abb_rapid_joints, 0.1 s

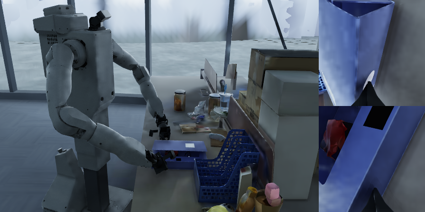R joints -49 -46 90 76 -79 -21 32, 548 -112 32, 10 80 -59, 63 -51 -59, 0. L joints 18 57 -66 -93 -51 -11 -10, 468 155 31, 50 -74 -44, -24 37 -90, 0. Torso joints -216. Base. Head 19 55. Camera 1030 -1391 884, -35 87 -34, 93 37 0
T_ROB_R: MoveAbsJ [-48.9,-46.3,89.7,75.9,-79.5,-20.5,31.9], vmax, fine, tool0;
T_ROB_R: g_MoveTo 0.0;
T_ROB_L: MoveAbsJ [18.1,56.7,-66.2,-93.2,-50.9,-10.9,-9.8], vmax, fine, tool0;
T_ROB_L: g_MoveTo 0.0;
Set_torso [-216.3];
Set_base [0.0,0.0,0.0];
Set_head [18.7,54.8];

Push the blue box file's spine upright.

T_ROB_R: MoveAbsJ [-49.0,-46.0,89.3,77.0,-80.1,-20.5,32.4], vmax, fine, tool0;
T_ROB_L: MoveAbsJ [17.5,55.9,-65.0,-93.4,-51.4,-11.0,-9.7], vmax, fine, tool0;
